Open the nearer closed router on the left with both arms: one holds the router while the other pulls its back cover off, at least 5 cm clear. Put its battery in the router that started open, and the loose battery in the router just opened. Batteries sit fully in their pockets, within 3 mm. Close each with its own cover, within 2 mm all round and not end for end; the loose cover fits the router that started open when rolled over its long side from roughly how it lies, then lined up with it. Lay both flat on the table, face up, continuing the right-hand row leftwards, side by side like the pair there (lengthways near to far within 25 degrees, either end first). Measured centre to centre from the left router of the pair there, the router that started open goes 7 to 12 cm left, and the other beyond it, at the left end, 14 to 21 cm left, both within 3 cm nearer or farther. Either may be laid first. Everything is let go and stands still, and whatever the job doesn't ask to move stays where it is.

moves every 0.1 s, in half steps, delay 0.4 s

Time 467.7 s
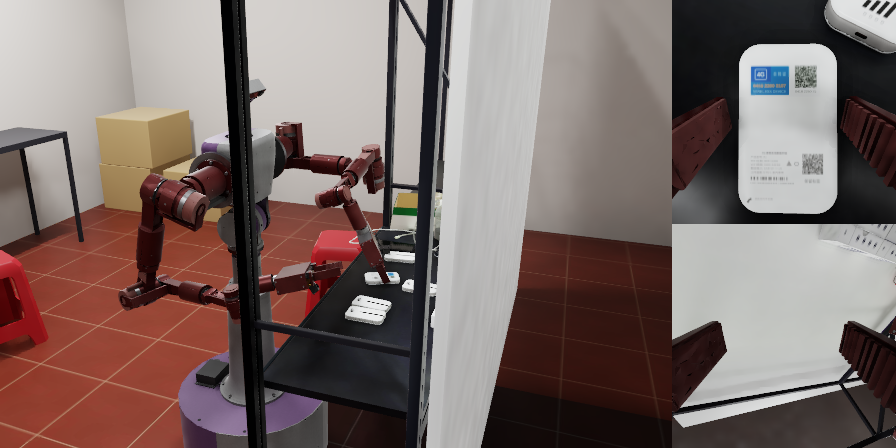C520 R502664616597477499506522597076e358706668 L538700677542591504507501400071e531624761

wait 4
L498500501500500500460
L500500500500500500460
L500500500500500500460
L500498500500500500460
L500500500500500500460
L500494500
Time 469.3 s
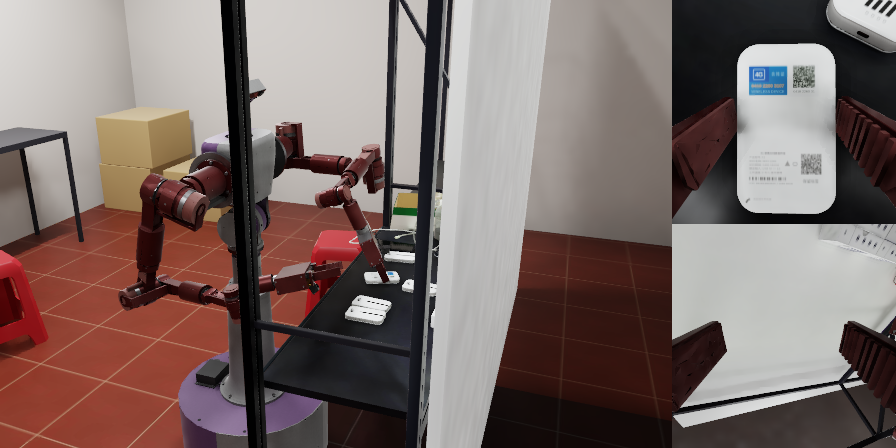C520 R502664616597477499506522597076e358706668 L537699678541591504507501400062e531623762

L500496500
hold
hold
hold
hold
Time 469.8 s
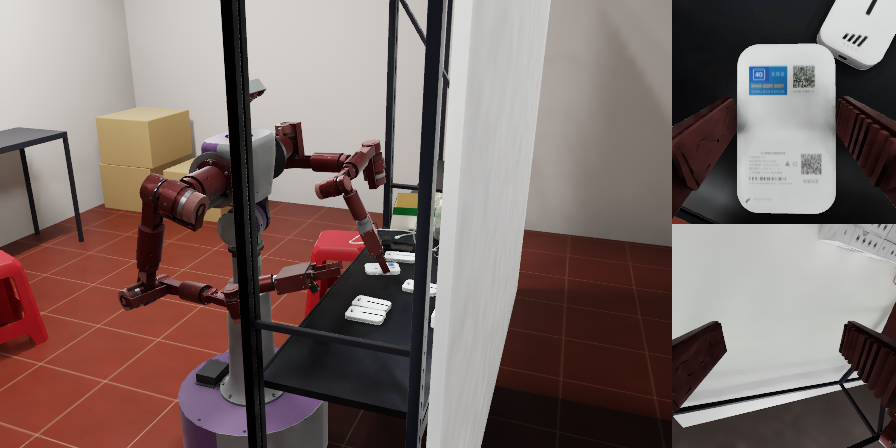C520 R502664616597477499506522597076e358706668 L538692678541591504507501400062e531620762

L499486496499496504490e497494497
L495452487497488514490e492482490
L482416474495480527490e485468482
L463394469493478541490e481460477
L449388469491480546490e479460478
L446402475491488541490e483468483
L462436482493494528490e487480488
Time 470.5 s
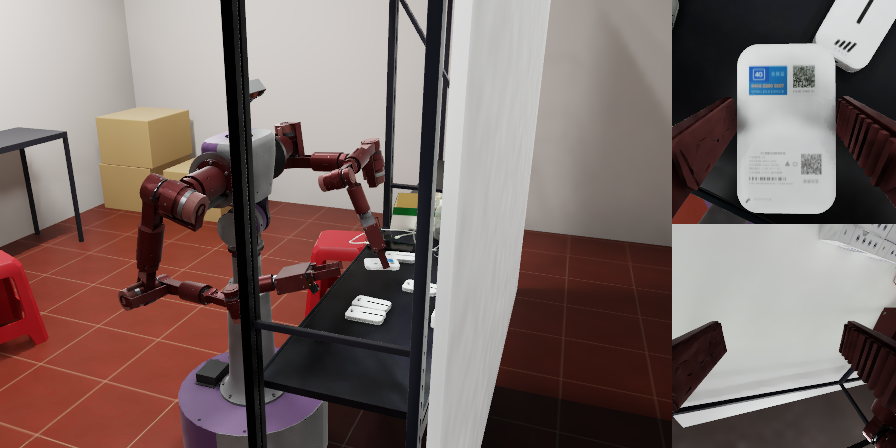C520 R502664616597477499506522597076e358706668 L536683675530595505516501401062e529617760

L485476493497498510490e497492497
L496496499
hold
hold
hold
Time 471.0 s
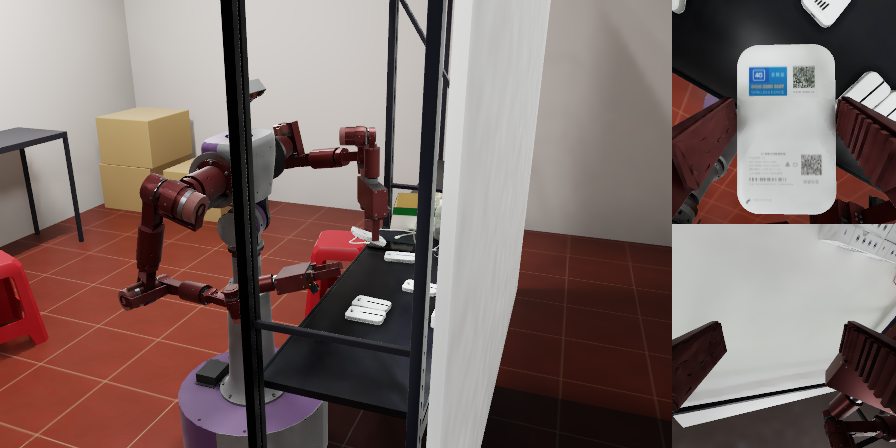C520 R502664616597477499506522597076e358706669 L526662669501600501526501403062e526610756

R512510528504494501500e503498509
R539528597515480499500e511492530
R562536673523468500500e516486550
R565526723527460499500e519482559
R549506714523462498500e520482555
R527496647515474499500e513488536
R509496561506490498500e505494513
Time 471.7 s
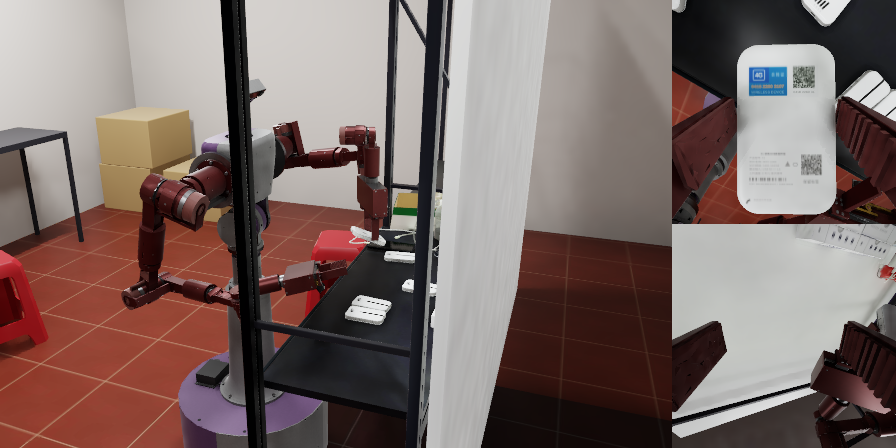C520 R510669636597476510493512599076e359705673 L526662669501600501526501403062e525609756

R501498510
hold
hold
hold
R508482497e511506496
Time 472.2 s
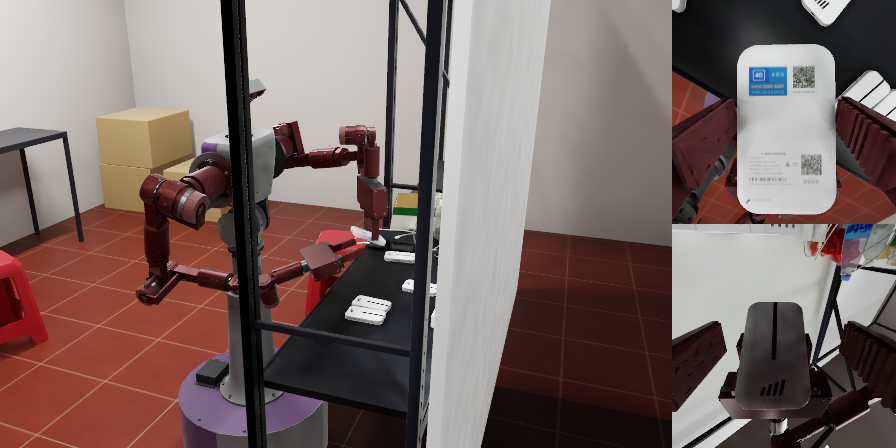C520 R516670669592473527473502596076e363702681 L526662669501600501526501403062e525609756

R521448494e531514493
R523442492499502498500e534514494
R511470494e516506498
R502494499
hold
hold
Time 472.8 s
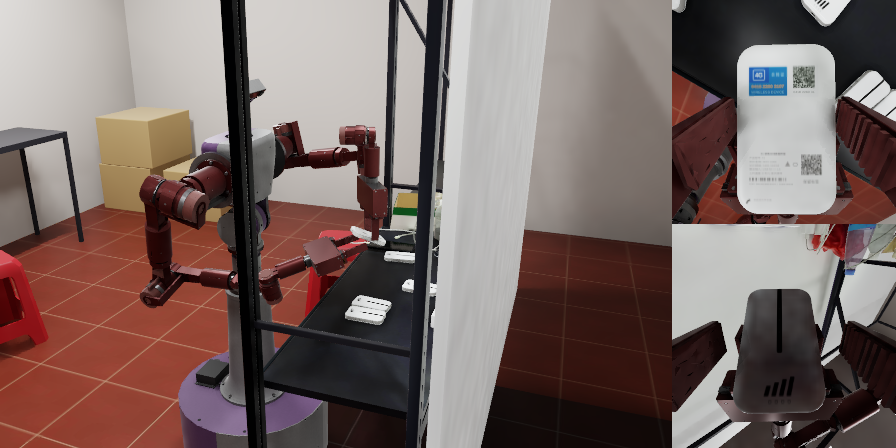C520 R520662667592472526473501596076e366704681 L526662669501600501526501403062e525609756

hold
R500500500500500500460
R500500500500500500460
R502500499500500500460
R500500500500500500460
R500500500500500500460
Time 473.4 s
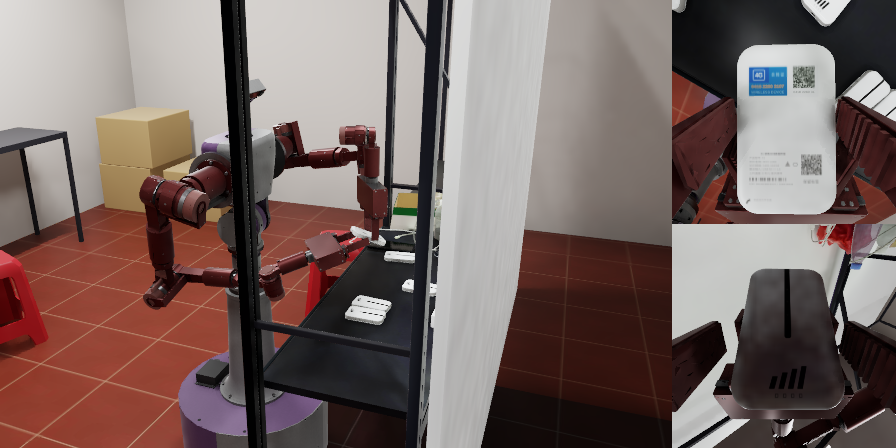C520 R520661668592472526473502596063e368704680 L526662669501600501526500403062e525609756

hold
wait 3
L500500500501500502514
L500500500500500500511
L500500500500498500505
hold
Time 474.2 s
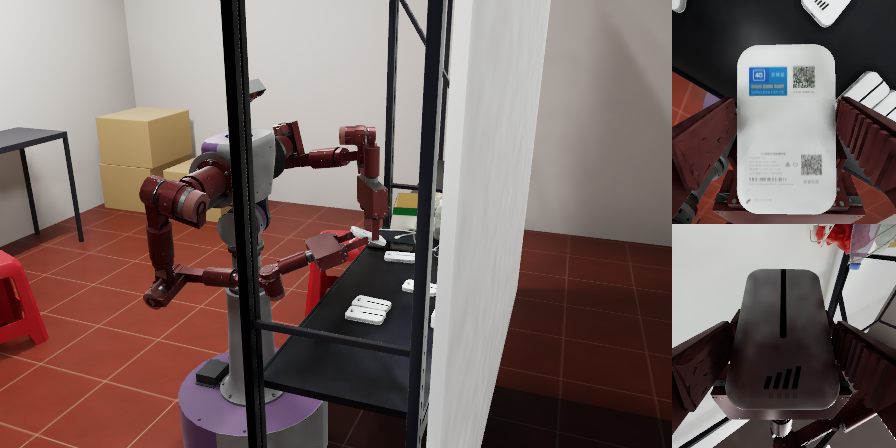C520 R520661668592472526473502596063e368704680 L526662669501600501526501403062e525609756

hold
hold
hold
L508476506
L515454512
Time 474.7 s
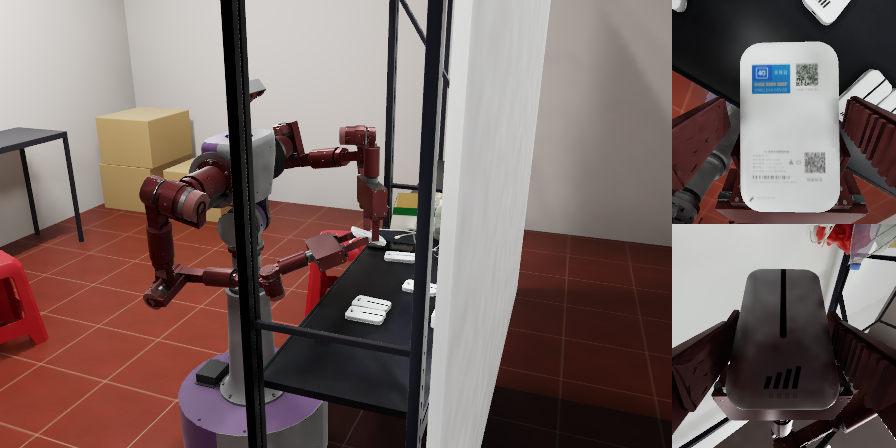C520 R520661668592472526473502596063e368704680 L526662669500600501526501403073e525608756

L523426517
L529406522
L531400521e485428512
L531402523e480426509
L517442513
L503484503
hold
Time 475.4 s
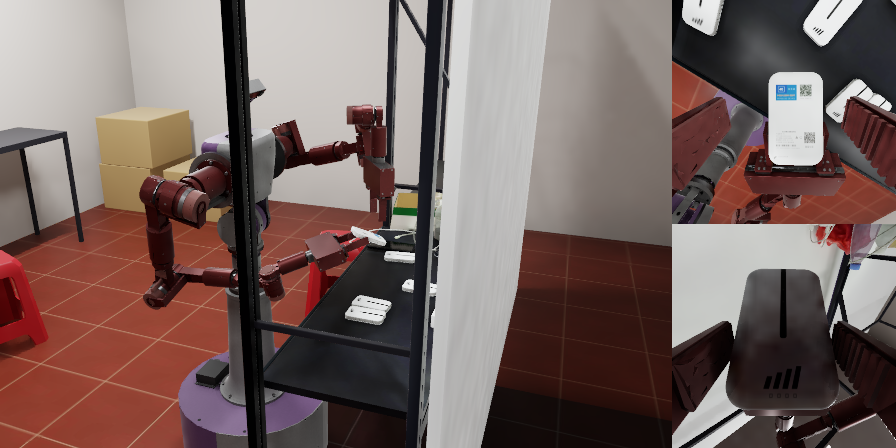C520 R520661668592472526473502596063e368704680 L533640675500600501526501403073e523598757

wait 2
R501496504496500499490e503500501
R504486516483498495490e515504499
R508476529464496489490e530510496
R510468539448494485490e546514492
R512470545436492482490e558514490
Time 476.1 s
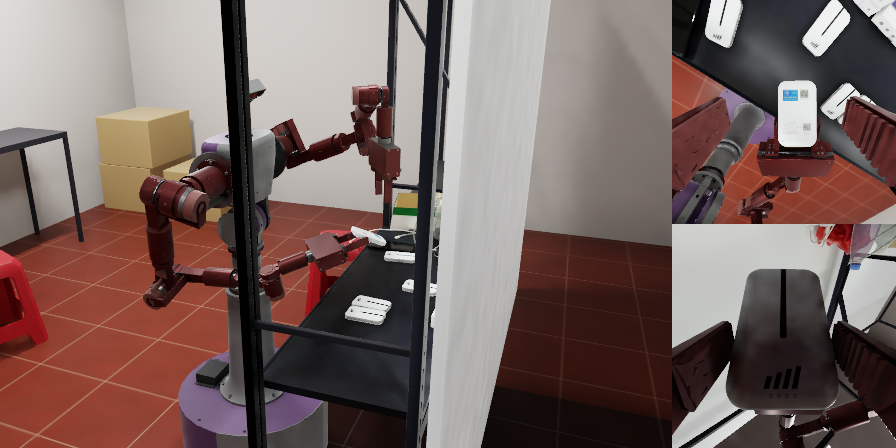C520 R520661668593473526473502596063e369705680 L535634676501600501526501404073e522591758

R513478548426492482490e570514488
R514488546417492481490e578512487
R518502534411492483490e586510484
R519516519410494485490e591506482
R520522497411494487490e591500482
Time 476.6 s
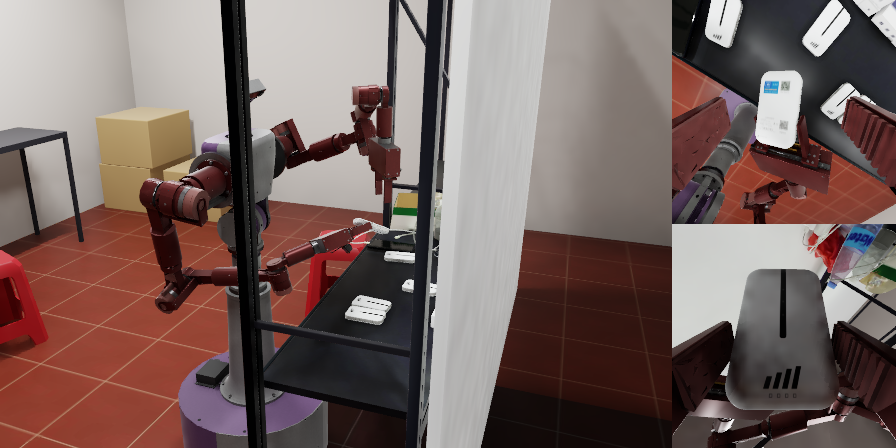C520 R523655679587479545471554579063e381707678 L535634676501600501526501404073e522591758

R517530477413494493490e596494483
R514530461418496497490e592488484
R509528448429498502490e584484485
R504524441438498505490e579482484
R499518439447498506490e572480487
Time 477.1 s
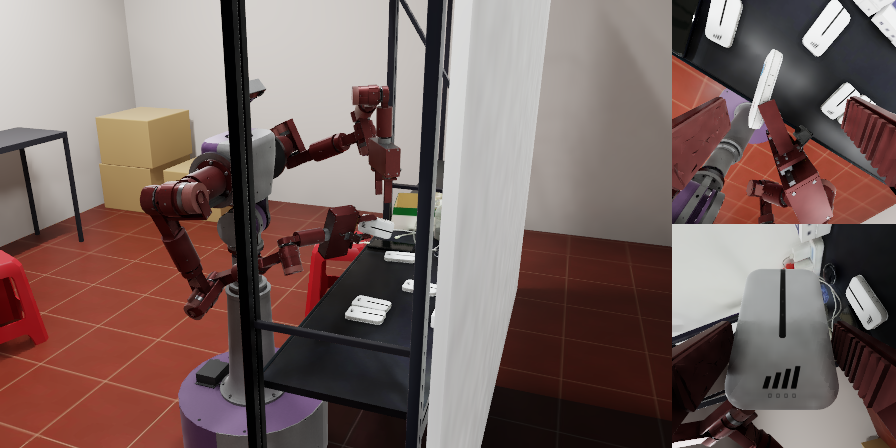C520 R527661681582514556478597507063e404708674 L535634676501600501526501404073e522591758

R492512443456498507490e562480489
R489508453467498508490e550482491
R490504465477500508490e536484494
R495502480489500504490e522490496
R500500494e508496499
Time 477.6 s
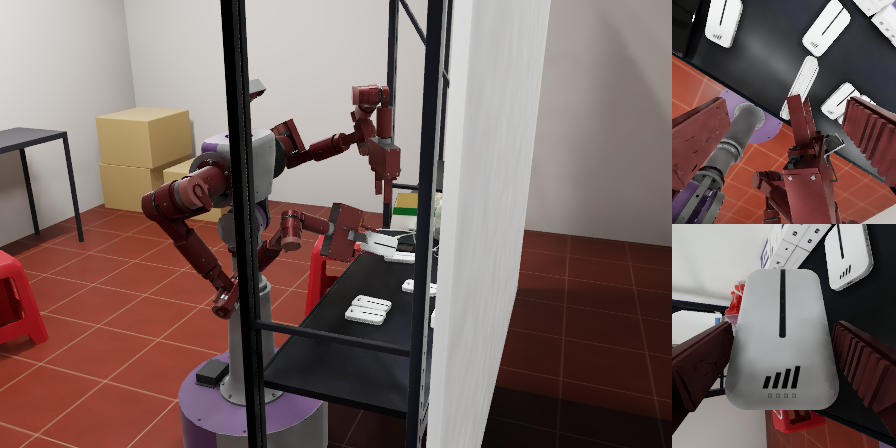C520 R527668664578549539474582450063e424704670 L535634676501600501526501404073e522591758

hold
hold
hold
hold
R500506500496500501490e499502498
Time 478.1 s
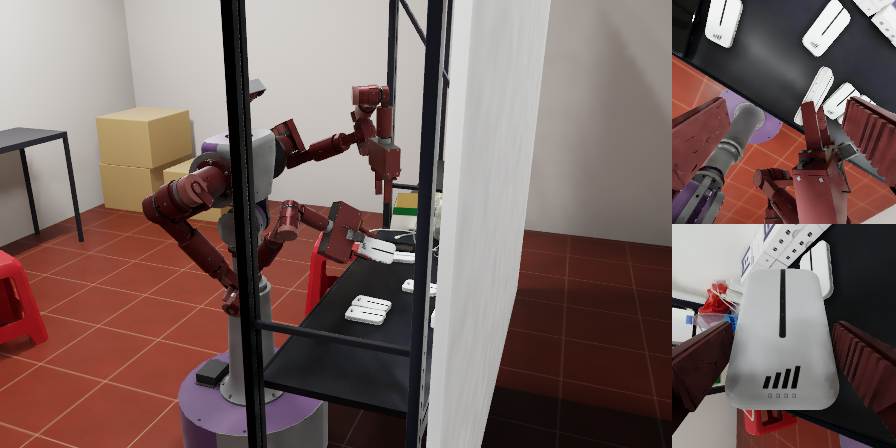C520 R526670660576555534471576442063e428703669 L535634676501600501526501404073e522591758

R505520502485502505490e497506492
R511538502471504508490e492510490
R513554500461504510490e486514486
R511562496453506511490e483518481
R510562492445506511490e481520477
R505556485439504509490e482520474
R500544483439504507490e480520475
R498534484444504503490e481518477
R499520485451502500490e482516479
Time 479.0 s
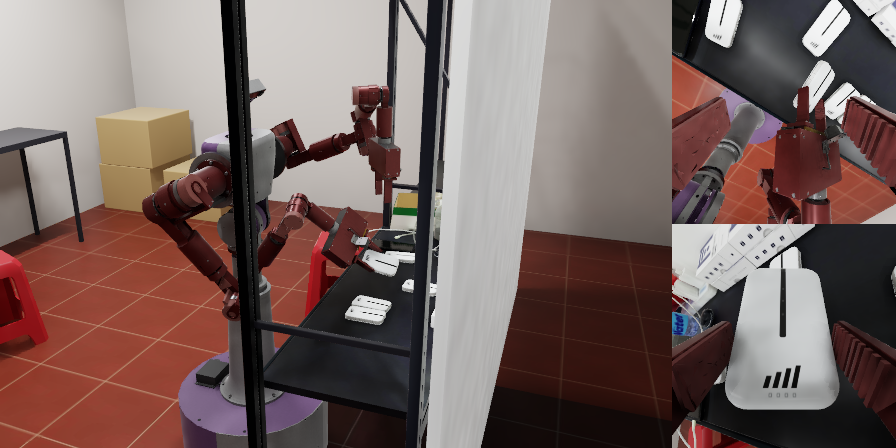C520 R529682659572569507463547420063e426706665 L535634676501600501526501404073e522591758

R498512488462500501490e488510483
R498506494477500500490e494506489
R499502498492500501490e499502496
hold
hold
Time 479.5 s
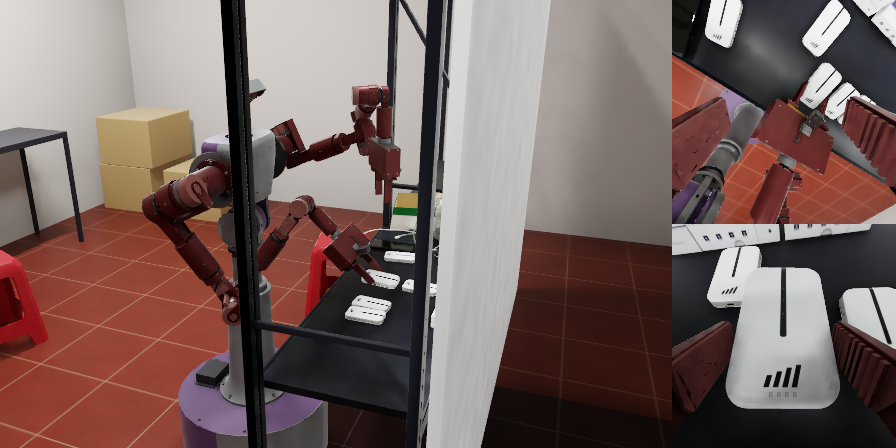C520 R529690655570566472460503408063e421710660 L535634676501600501526501404073e522591758

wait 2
R501522497e483508493
R504562494499502498490e457520481
R502570493e451520477
R497538497e475510490
R498508501
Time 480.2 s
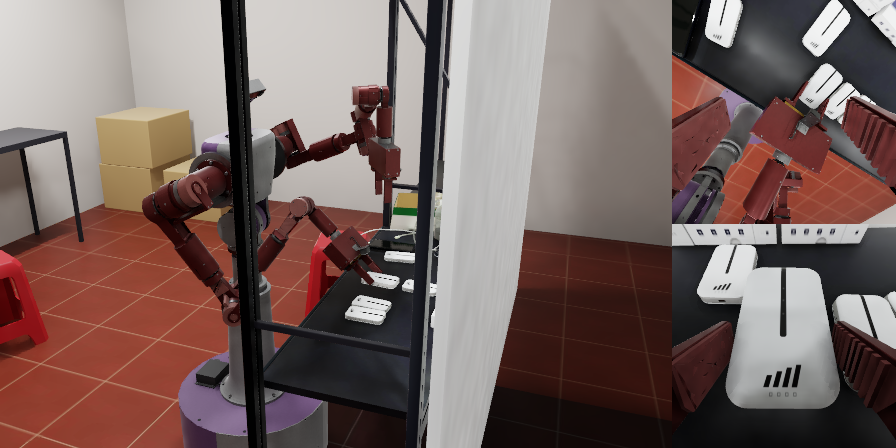C520 R530692654570564469460499408063e419711658 L535634676501600501526501404073e522591758

R500502500
hold
hold
R500500500500500500514
R500500500500500500506
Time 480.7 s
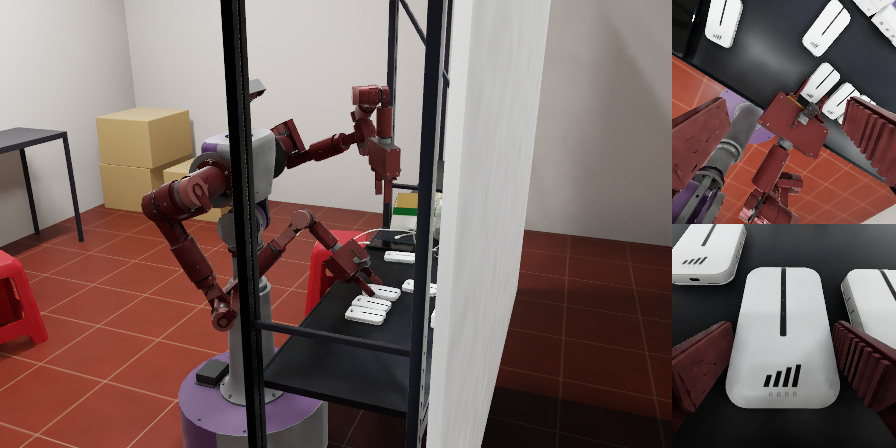C520 R530700653570563468459499409063e414713655 L535634676501600501526501404073e522591758

hold
R500500500500500500495
hold
hold
hold
R496480501
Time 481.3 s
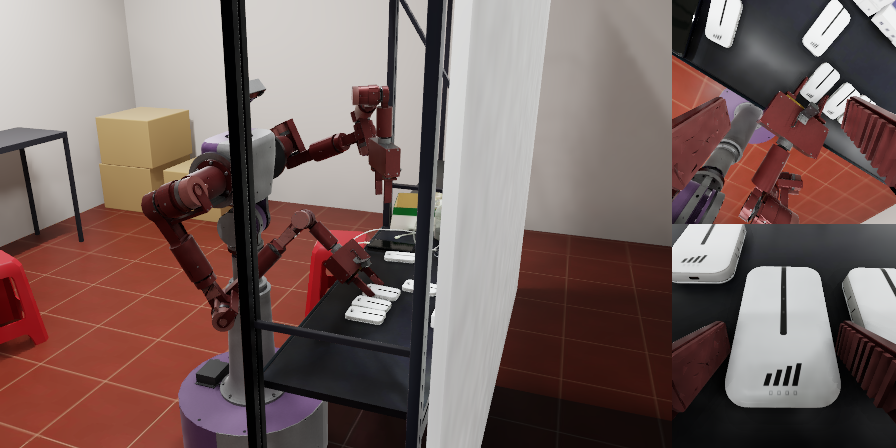C520 R530700653570564468459499409069e415713655 L535634676501600501526501404073e522591758

R492460503
R491448505500500500506e545490484
R489442506500500500506e557486475
R496466499
R500490500
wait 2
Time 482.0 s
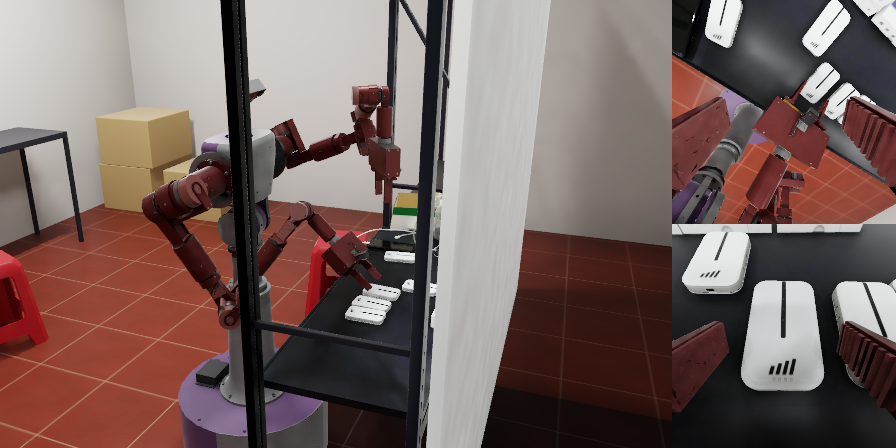C520 R527691654569565468459498409074e419712655 L535634676501600501526501404073e522591758

hold
R511500500e505498502
R542500500e523488511
R577502500502502499500e541478519
R601498504e556466527
R612500509e562460531
R610502516e560456532
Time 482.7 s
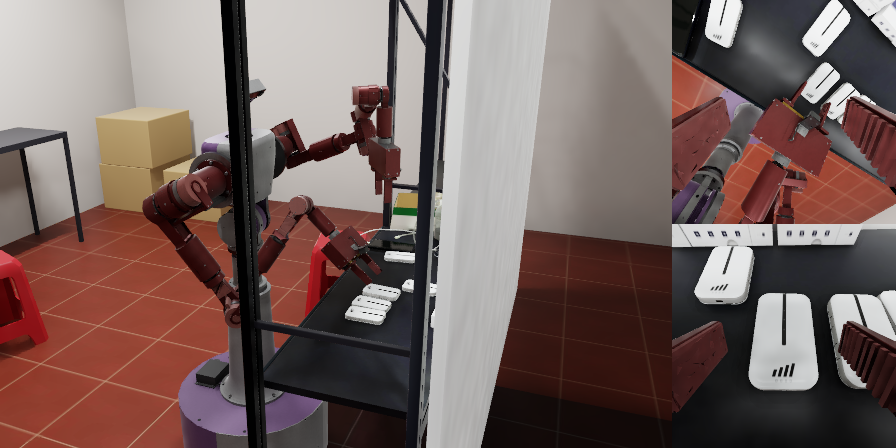C520 R531690655569565468460498409074e426709655 L535634676501600501526501404073e522591758

R596500525e554456532
R575500524e541464526
R545500518500498500500e524476515
R515500507e510490505
hold
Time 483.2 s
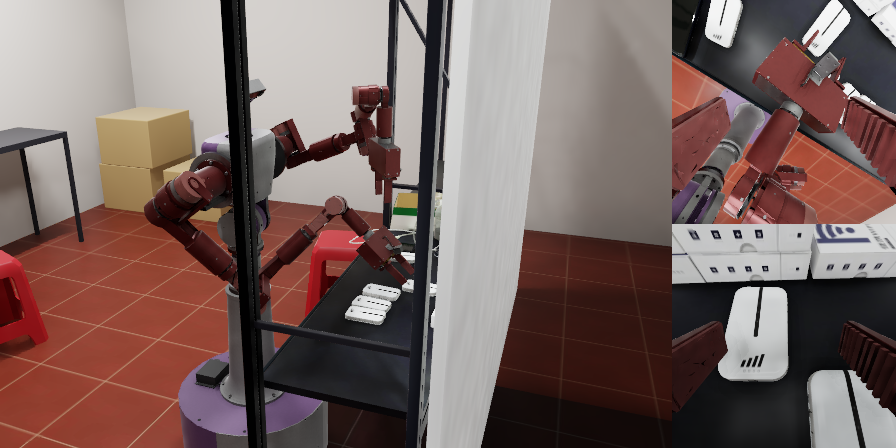C520 R559691658569565468459499409074e438701661 L535634676501600501526501404073e522591758

hold
hold
hold
R501518497e495506498
R502552495e480518492
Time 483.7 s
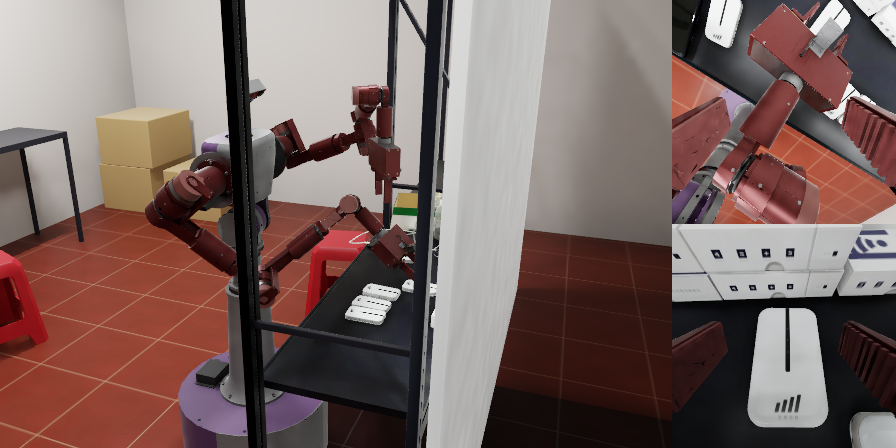C520 R565691661570565469460499409074e442698664 L535634676501600501526501404073e522591758

R502558493e478518491
R499530496e490508495
R498506501
R500500500
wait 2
R500500500500500500460
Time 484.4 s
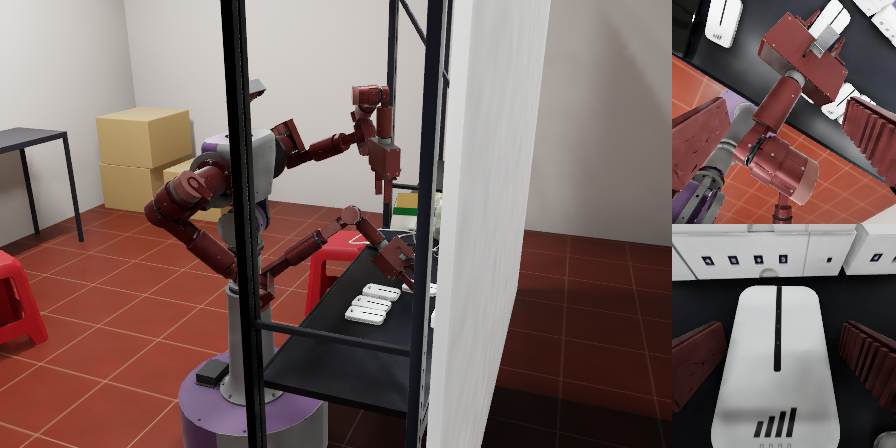C520 R565699658569565468459499409074e439700662 L535634676501600501526501404073e522591758

R500500500500500500460
R500500500500500500460
R500500500500500500460
R500500500500500500460
R500494500
R500488500
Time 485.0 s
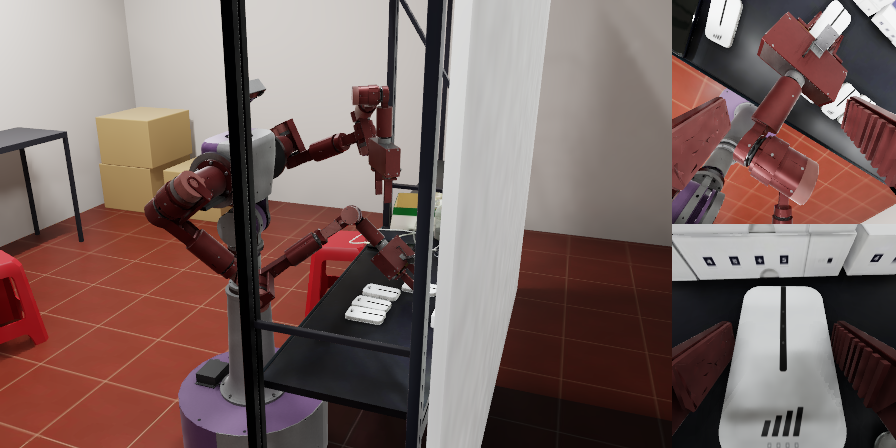C520 R565699658569565468459499409062e440700662 L535634676501600501526501404073e522591758

R500476500e529494462
R500466500e539490450
R502454495
R502446499
R501468502e528484477
R500492500e517494475
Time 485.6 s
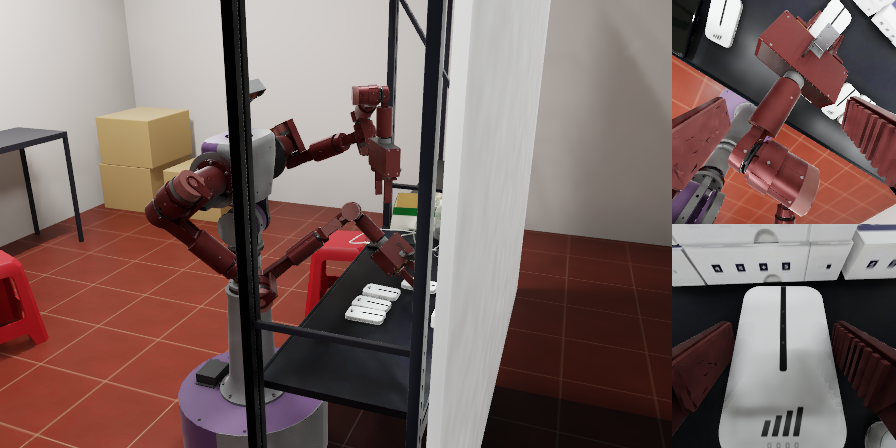C520 R565695659569565468459499409062e442699658 L535634676501600501526501404073e522591758

R501500496
hold
hold
R473504518e484510510
R404510558498500501490e446534528
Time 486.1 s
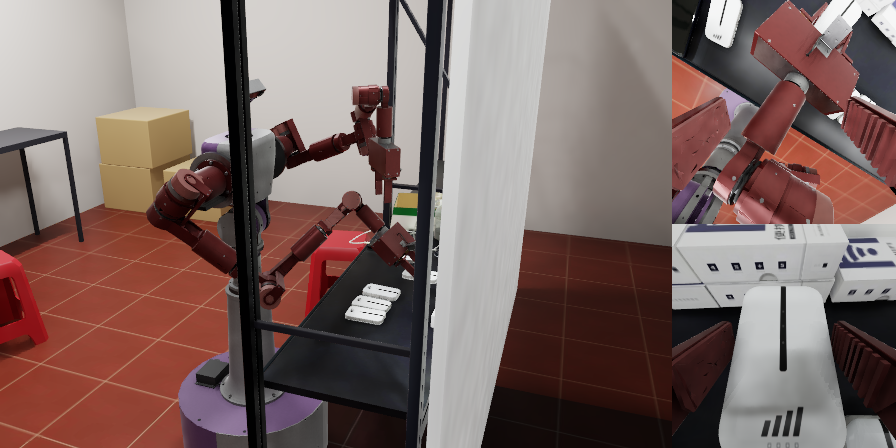C520 R565689659569565468459499409062e446698654 L535634676501600501526501404073e522591758

R354514584498498501490e415548541
R379510571503496501490e427538534
R447506530e469514515
R491502503
hold
hold
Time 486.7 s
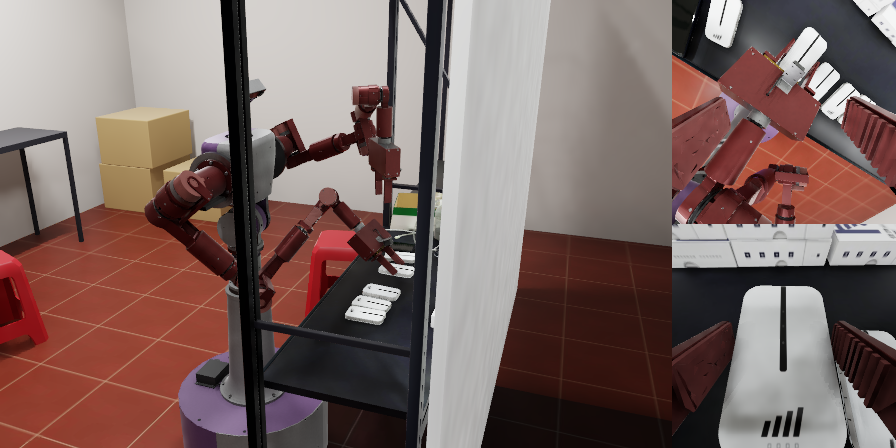C520 R542691674570565470461499408062e437703659 L535634676501600501526501404073e522591758

hold
R501520496e490508495
R499556492498502501490e471520483
R497566492e468522482
R496534495e482512492
R497508499
hold
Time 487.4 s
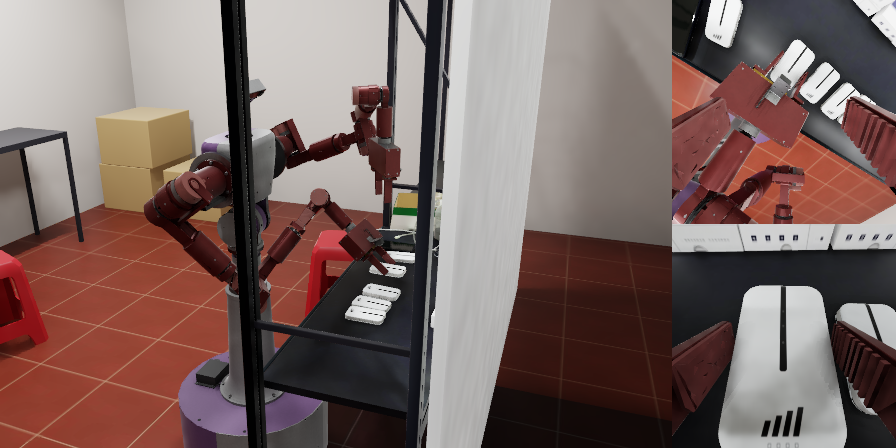C520 R541695672570565469459499409062e432705659 L535634676501600501526501404073e522591758

hold
hold
R500500500500500500514
R500500500500500500506
hold
R500500500500500500495
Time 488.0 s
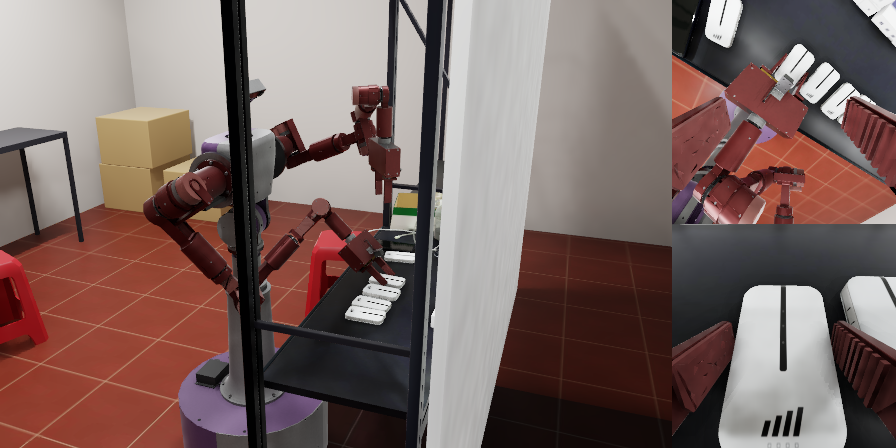C520 R540700671569565468459498409062e429708657 L535634676501600501526501404073e522591758

hold
hold
hold
R498474501
R496450501
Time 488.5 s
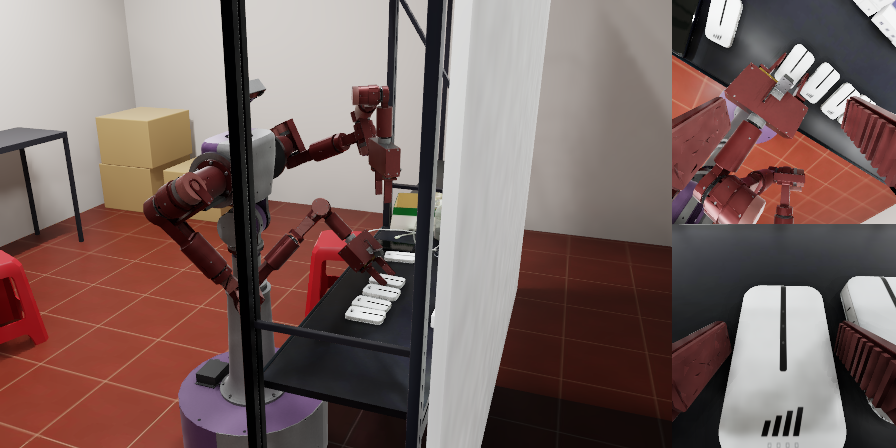C520 R540700671569565468459498409069e431707657 L535634676501600501526501404073e522591758

R495434504e557474482
R493426505e571468473
R494422502
R495422504
R497456503e541474490
R501488502e522488479
